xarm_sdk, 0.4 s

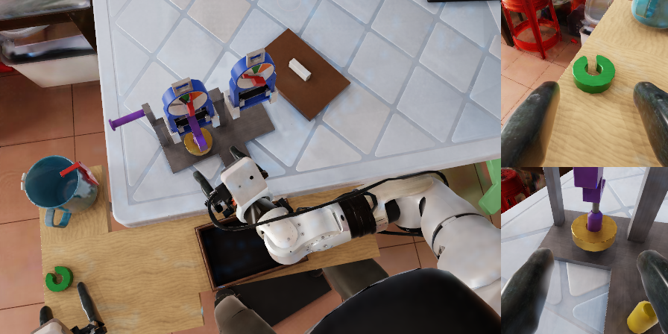R 304 1 70, 94 9 -32, 8 -100 -2, 59. L 257 316 36, 93 -2 -38, -1 -100 4, 53. Camera 141 43 680, 21 -13 -97, -54 -84 0
right.set_servo_cartesian([303.9, 1.4, 69.7, -175.6, -71.5, 0.6])
right.set_gripper_position(607)
left.set_servo_cartesian([256.9, 316.3, 35.9, 173.9, -67.7, 5.1])
left.set_gripper_position(544)

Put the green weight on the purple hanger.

right.set_servo_cartesian([304.8, 1.5, 71.5, -175.5, -71.8, 0.1])
right.set_gripper_position(620)
left.set_servo_cartesian([254.6, 316.2, 33.1, 173.4, -67.0, 6.0])
left.set_gripper_position(557)
